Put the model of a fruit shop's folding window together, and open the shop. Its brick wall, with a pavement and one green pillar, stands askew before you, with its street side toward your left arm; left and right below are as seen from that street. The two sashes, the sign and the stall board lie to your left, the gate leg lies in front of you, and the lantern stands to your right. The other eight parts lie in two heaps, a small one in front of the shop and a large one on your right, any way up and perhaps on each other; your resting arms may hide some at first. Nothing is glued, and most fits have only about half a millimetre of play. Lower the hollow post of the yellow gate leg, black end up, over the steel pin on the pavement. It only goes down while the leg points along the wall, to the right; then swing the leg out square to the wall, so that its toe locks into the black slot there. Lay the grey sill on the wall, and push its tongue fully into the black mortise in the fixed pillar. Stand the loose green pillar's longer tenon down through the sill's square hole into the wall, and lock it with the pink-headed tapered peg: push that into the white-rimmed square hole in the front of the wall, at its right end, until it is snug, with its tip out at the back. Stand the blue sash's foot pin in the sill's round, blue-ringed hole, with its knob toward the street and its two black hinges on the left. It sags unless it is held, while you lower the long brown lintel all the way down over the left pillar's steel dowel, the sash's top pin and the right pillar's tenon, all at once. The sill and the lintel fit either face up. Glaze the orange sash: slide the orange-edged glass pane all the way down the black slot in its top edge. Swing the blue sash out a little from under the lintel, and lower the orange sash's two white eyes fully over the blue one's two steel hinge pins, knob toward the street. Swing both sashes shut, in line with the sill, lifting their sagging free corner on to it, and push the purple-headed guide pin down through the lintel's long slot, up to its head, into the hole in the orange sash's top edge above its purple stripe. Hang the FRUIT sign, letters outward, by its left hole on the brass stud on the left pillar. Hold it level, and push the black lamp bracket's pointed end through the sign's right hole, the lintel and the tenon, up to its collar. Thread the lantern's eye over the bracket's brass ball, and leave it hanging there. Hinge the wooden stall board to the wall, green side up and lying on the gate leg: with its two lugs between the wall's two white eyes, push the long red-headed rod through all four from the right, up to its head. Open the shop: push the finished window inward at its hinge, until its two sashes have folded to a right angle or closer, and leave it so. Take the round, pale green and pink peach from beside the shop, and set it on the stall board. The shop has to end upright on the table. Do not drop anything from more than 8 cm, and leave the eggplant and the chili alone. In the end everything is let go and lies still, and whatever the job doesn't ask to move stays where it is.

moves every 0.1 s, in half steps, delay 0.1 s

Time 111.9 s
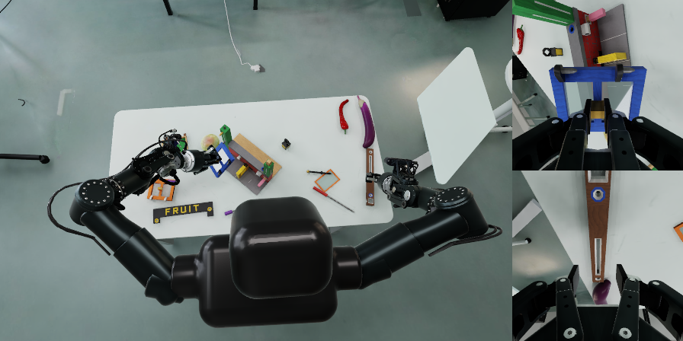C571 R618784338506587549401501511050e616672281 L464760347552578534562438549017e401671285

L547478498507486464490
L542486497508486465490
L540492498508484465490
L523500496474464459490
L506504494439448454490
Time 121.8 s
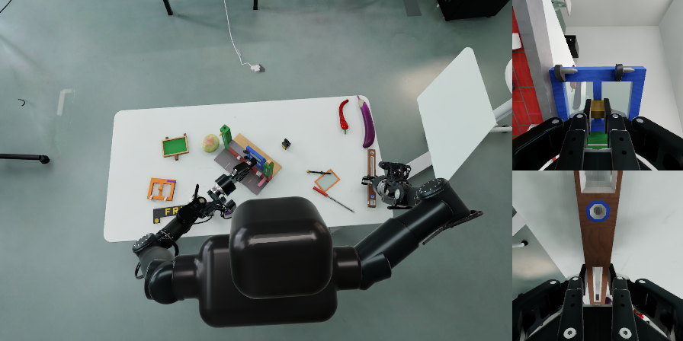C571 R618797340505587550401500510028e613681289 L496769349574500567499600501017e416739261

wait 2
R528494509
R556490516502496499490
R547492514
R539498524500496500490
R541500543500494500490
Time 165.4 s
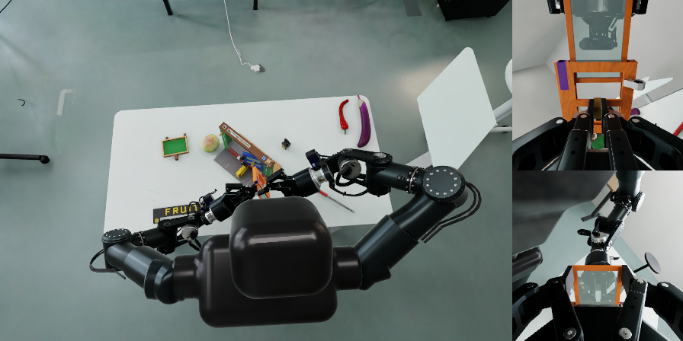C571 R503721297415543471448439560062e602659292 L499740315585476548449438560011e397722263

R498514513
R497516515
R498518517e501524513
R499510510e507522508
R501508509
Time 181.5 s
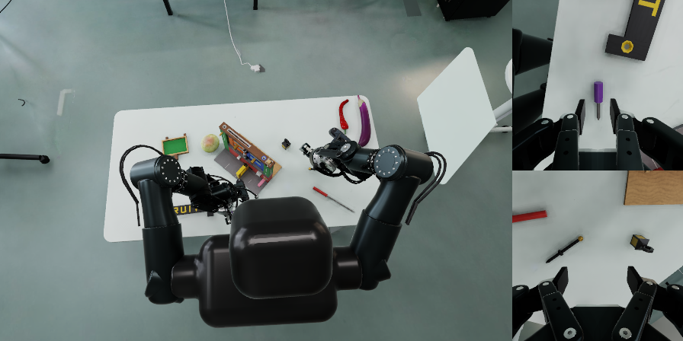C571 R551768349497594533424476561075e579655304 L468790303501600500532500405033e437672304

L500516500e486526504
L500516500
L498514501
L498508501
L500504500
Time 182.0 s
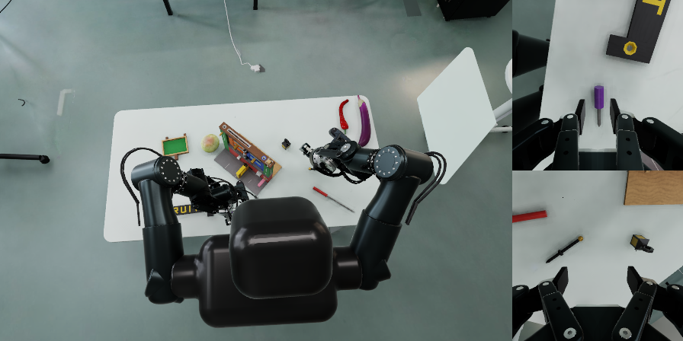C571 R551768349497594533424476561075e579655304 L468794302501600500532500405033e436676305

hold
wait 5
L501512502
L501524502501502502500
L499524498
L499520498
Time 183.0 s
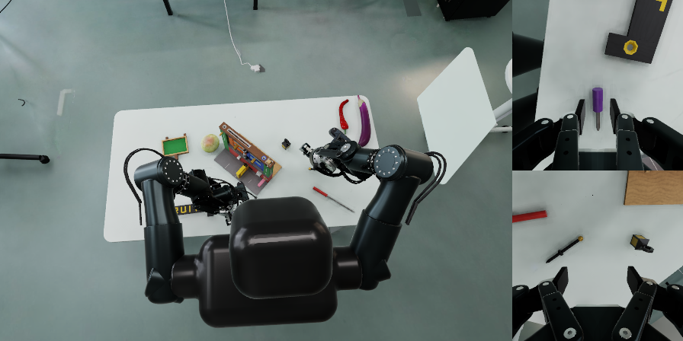C571 R551768349497594533424476561075e579655304 L468796303500600501532500405033e437678305

L499516498501500502500e487526501
L499510498e481522499
L501510497
L498512501
L498514501
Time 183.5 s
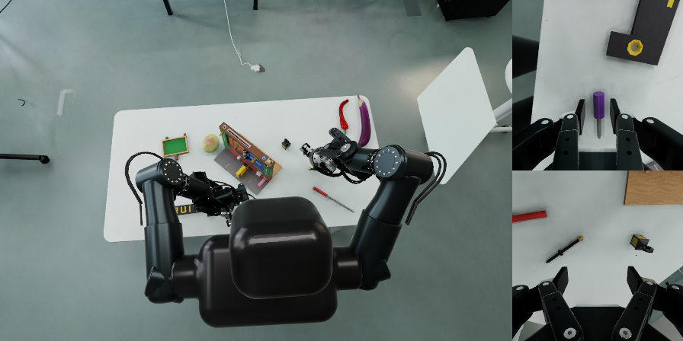C571 R551768349497594533424476561075e579655304 L468800303499600501531501405033e436683305

L500512500
L501506497500500500467e487512498
L501500497500500500467e487508498
L499500498499498498480
L499500498499500498487
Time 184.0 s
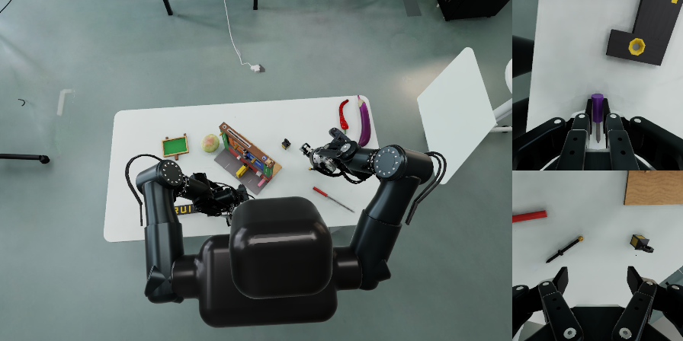C571 R551768349497594533424476561075e579655304 L468802303499600502531502405014e435686305

L499498498500500500487
L497498499500500500487
hold
hold
hold
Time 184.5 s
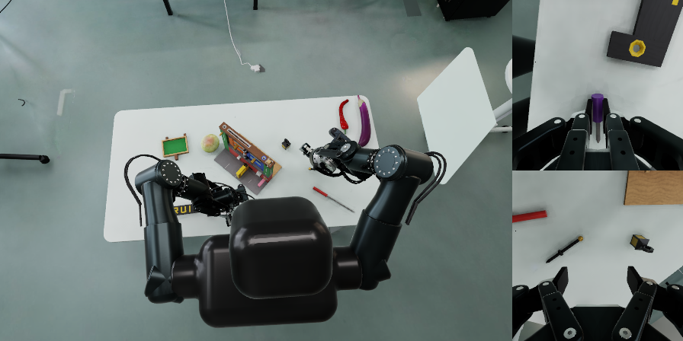C571 R551768349497594533424476561075e579655304 L468802303500600501531501405014e434685305

hold
L501474502500498500490
L502448503502494499490
L503442512505488497490
L501448518507482496490
L503460521510474494490
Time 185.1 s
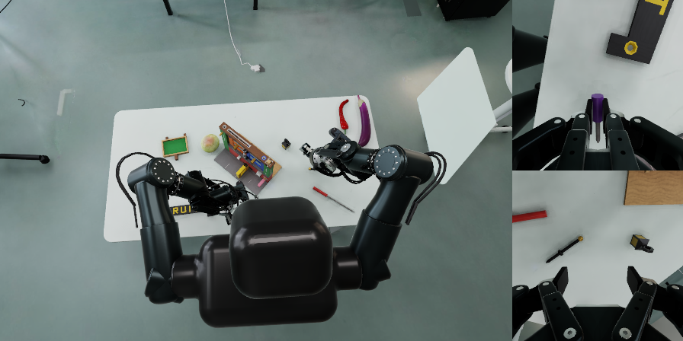C571 R551768349497594533424476561075e579655304 L468793303501600503537502407014e431679304

L505468525511468491490
L505472525510466490490
L504472528510464490490
L506472527509464488490
L508472526508464486490e495472491
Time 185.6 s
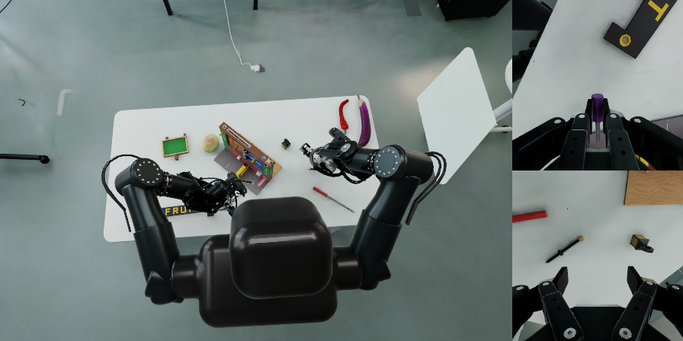C571 R551768349497594533424476561075e579655304 L470785310507599513564506423014e425675302

L506472527506466487490e502466492
L505470529506468487490
L507470528507466484490
L507470528507466484490e494474490
L506470527504466484490e501468490
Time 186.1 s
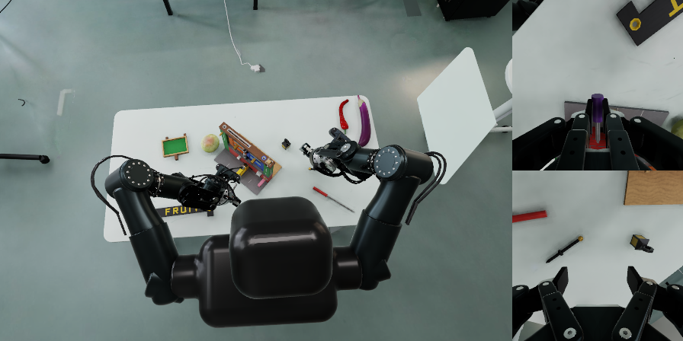C571 R551768349497594533424476561075e579655304 L472779316514597521583500445014e422670299

L507468528504468484490
L507468528503468482490
L509470527502466480490
L509470527500466479490e493478488
L508470526500468479490e497476488
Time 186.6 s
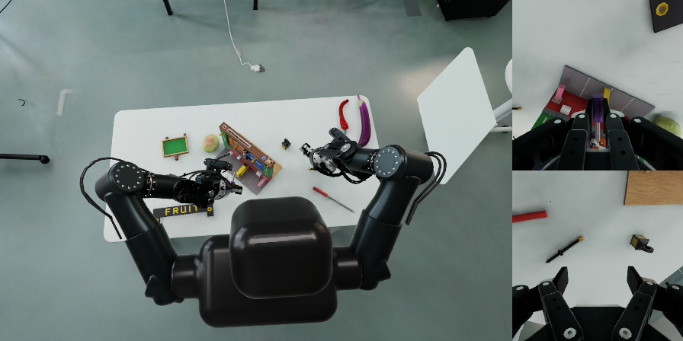C571 R551768349497594533424476561075e579655304 L475770323523593530596484476014e418665296

L506468534502470480490
L505470529499468478490
L507470528498468476490
L507472528499470478490e481496488
L506472527498470476490e484498488
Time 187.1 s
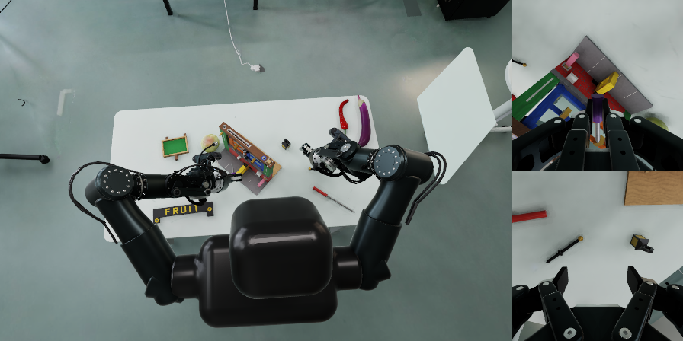C571 R551768349497594533424476561075e579655304 L477762330531588537594465504014e414663293

L505472529498470476490
L504472530498470476490
L504474528495470475490
L503474526495470475490
L503476529495470475490
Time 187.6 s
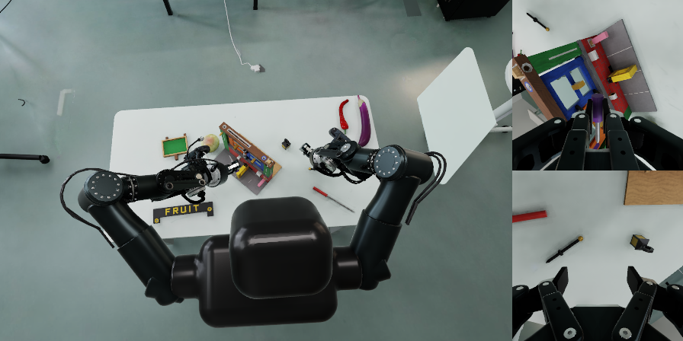C571 R551768349497594533424476561075e579655304 L479755337540581543579446529014e409664290

L502478527494472473490
L502478527494472473490
L497488515496482486490
L499498505500496496490
hold
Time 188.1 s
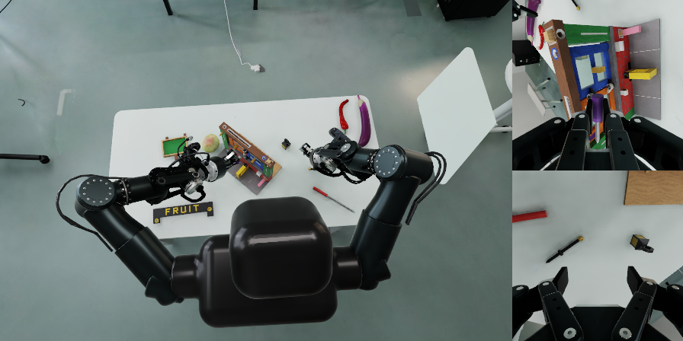C571 R551768349497594533424476561075e579655304 L480750342545575548561435545014e405667288

hold
hold
hold
L499490510497488488490
L502482520494476478490
L500480523494472473490
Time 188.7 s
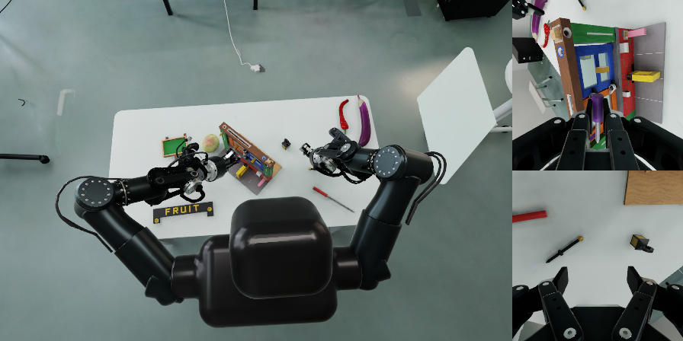C571 R551768349497594533424476561075e579655304 L481749343547573550554432549014e404668287

L501480522493476472490
L499484522493476472490
L500482523493474472490
L499484522493474472490
L497484523493476472490
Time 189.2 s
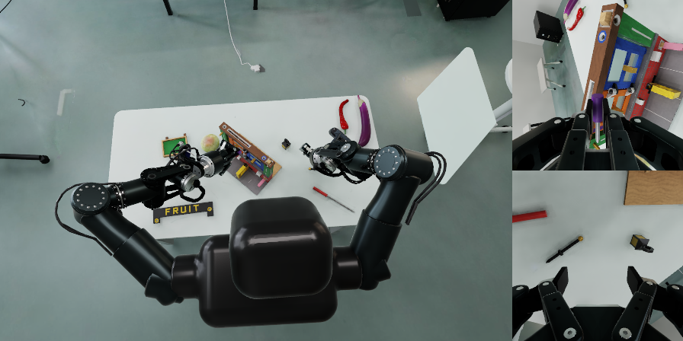C571 R551768349497594533424476561075e579655304 L481744349552565556525426562014e400673285

L495488519492476470490
L496488521494476469490
L497490518494478469490
L497490518494478469490
L495490519494478469490
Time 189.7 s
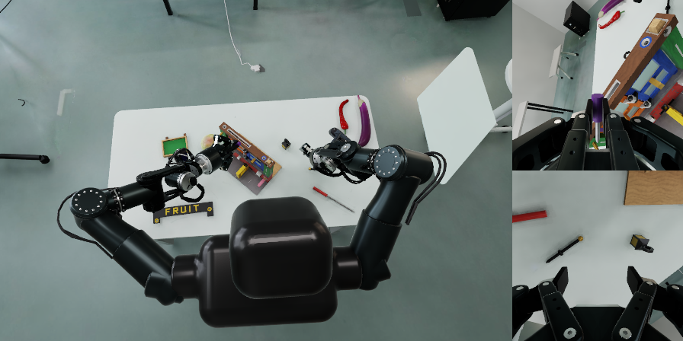C571 R551768349497594533424476561075e579655304 L480740354555553565490427568014e397678283

L495490519494480469490
L492492518494480469490
L492492518495480468490
L492494518495480468490
L494496517494480466490
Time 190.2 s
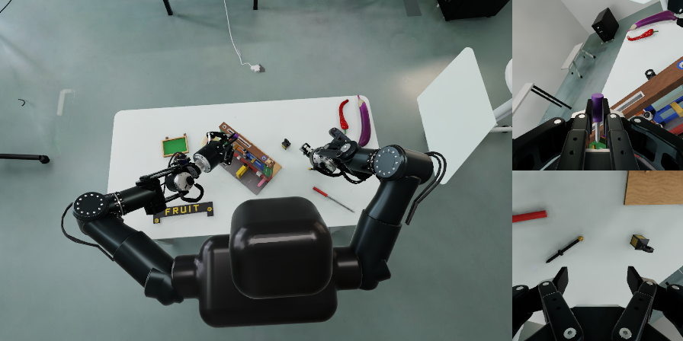C571 R551768349497594533424476561075e579655304 L478736360555539574454439565014e395686281

L496496516496482465490e496542493
L496496516496484465490e498544492
L495500515496484465490
L495498515496484465490
L495500515496486465490
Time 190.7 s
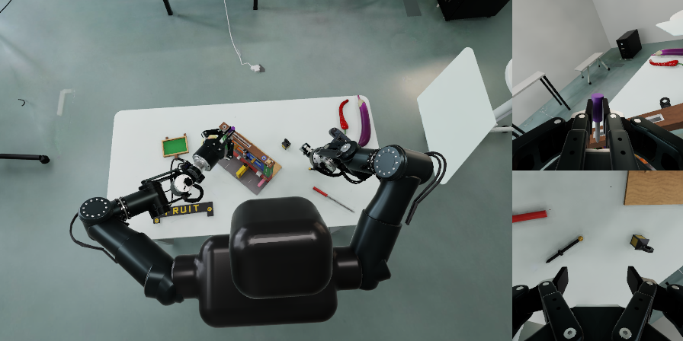C571 R551768349497594533424476561075e579655304 L476734365552523582428460557014e395695280

L494498517498486464490
L492500518500486463490
L493500516501488465490e511552491
L498504508500494479490e506538490
L499506505499496482490
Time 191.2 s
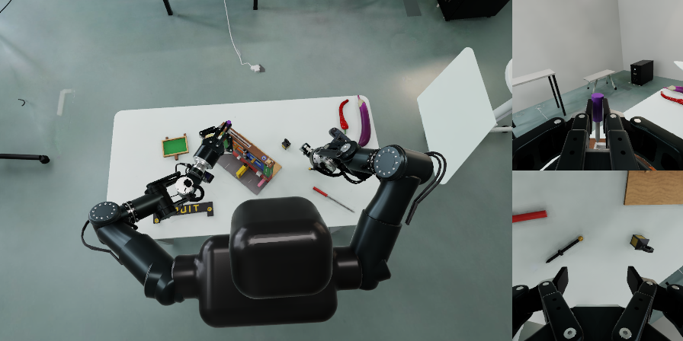C571 R551768349497594533424476561075e579655304 L473732370547508588413484547014e397704279

L497504511500494477490
L498506508501494481490
L502510503500498488490
L502512503499498491490
L502514503499498491490e509530492
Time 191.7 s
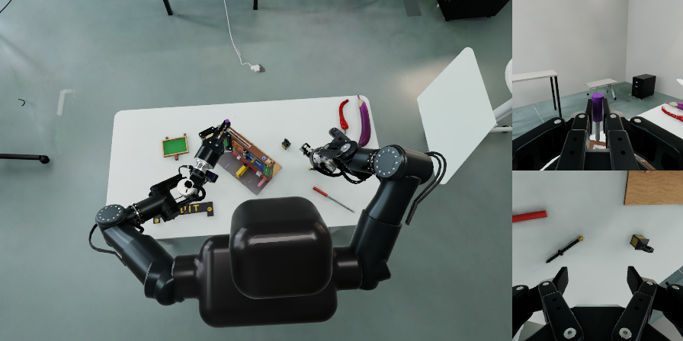C571 R551768349497594533424476561075e579655304 L472734372544501590410496544014e398710278

L503508501499498494490e507524492
L502506499
hold
L506500499
L506500499
L503500498
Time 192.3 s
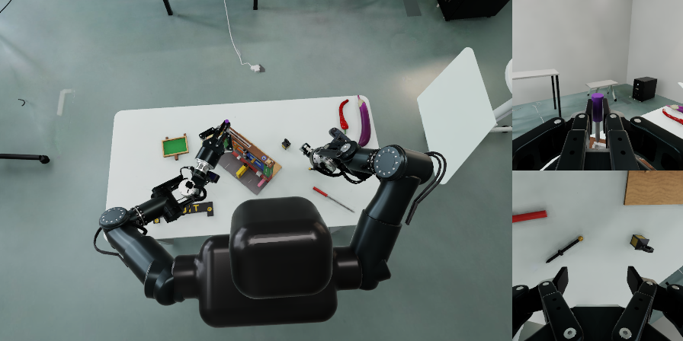C571 R551768349497594533424476561075e579655304 L472735372543500591409499543014e399713277

hold
hold
L502502499502502499490
L502506499
L500512500
L500512500
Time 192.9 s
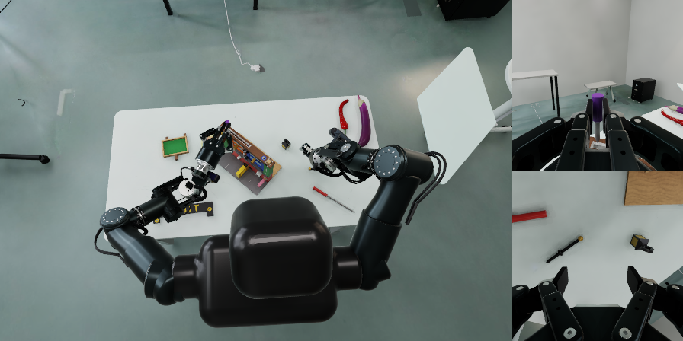C571 R551768349497594533424476561075e579655304 L472736372543500590410499543014e400714277

L500512500
L500512500
L502512499
L502510499e505516493
L502512499e505518493
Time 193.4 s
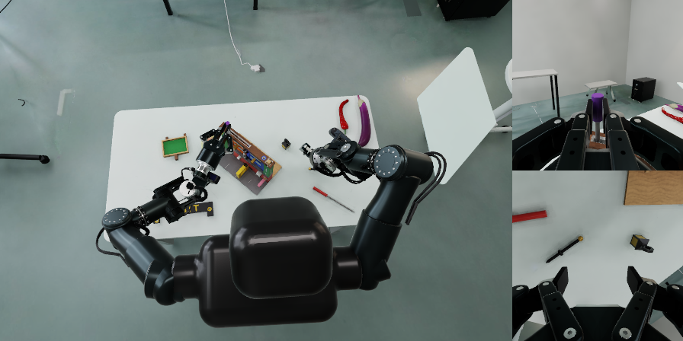C571 R551768349497594533424476561075e579655304 L472738372543500590410499543014e400715277

L500514500
L500514500
L500512500
L500514500
L502514499
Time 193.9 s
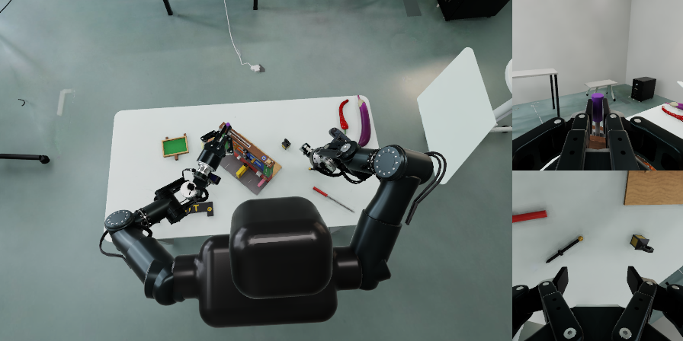C571 R551768349497594533424476561075e579655304 L472741372543500590410499543014e401718276

L502514499
L502512499
L500512500
L502514499
L502514499
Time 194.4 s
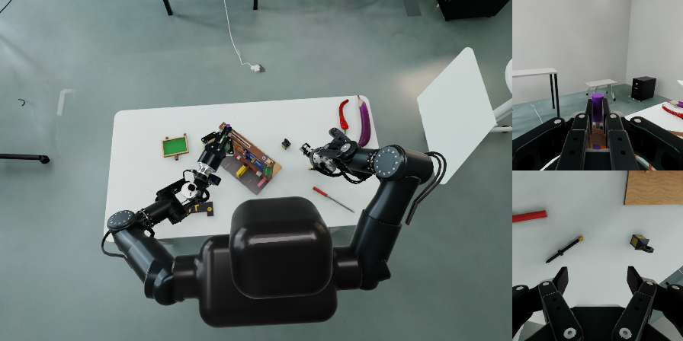C571 R551768349497594533424476561075e579655304 L472744372543500590410499543014e402719276

L502514499
L500508500
L500504500
hold
hold
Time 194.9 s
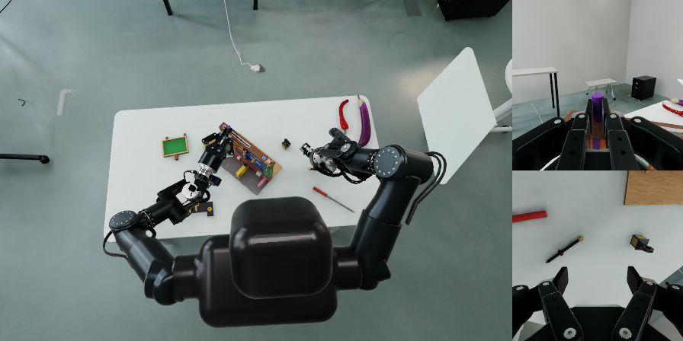C571 R551768349497594533424476561075e579655304 L472746372543500590410499543014e403720276

L502500499502500499514
L502502499502500499514
L499502498500500500511
hold
hold
hold
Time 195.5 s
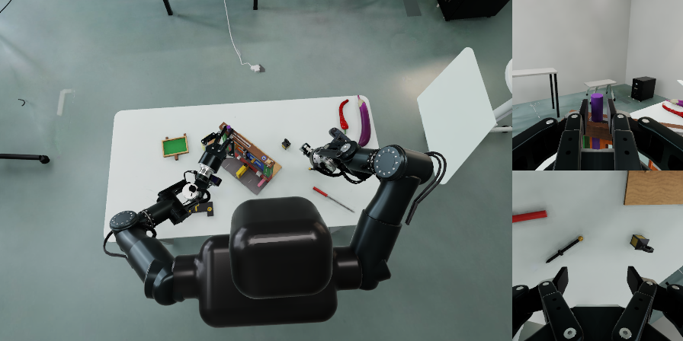C571 R551768349497594533424476561075e579655304 L472746372543499590410499543026e402720275

hold
L487498473
L473494446498502501500
L463500436495506503500
L460502438494510506500
L472504463496508505500
L469510467492512507540
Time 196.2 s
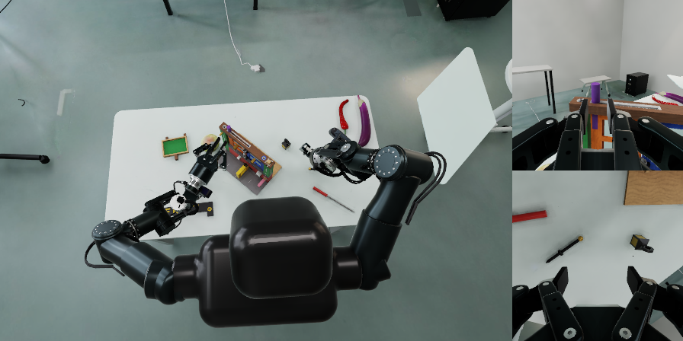C571 R551768349497594533424476561075e579655304 L466746359548502588412499548026e394714267

L465514455488522511540
L452522454485526518527
L452524456486526520508
L450524462484526521500
L450526462482526522500
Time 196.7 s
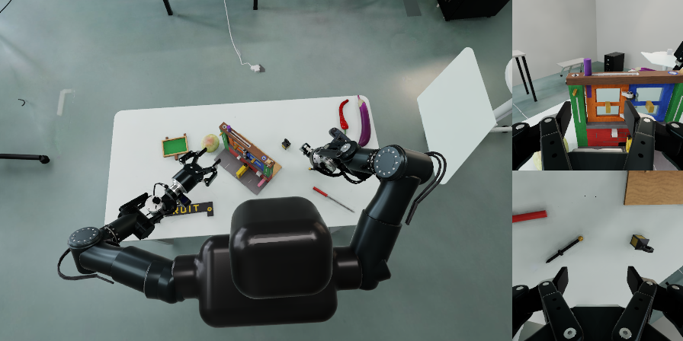C571 R551768349497594533424476561075e579655304 L458751348565519574426496567065e386701261

L451524463485524522500
L454526464486524524500
L457524465486524524500
L458524467486522524500
L459526468485522527500
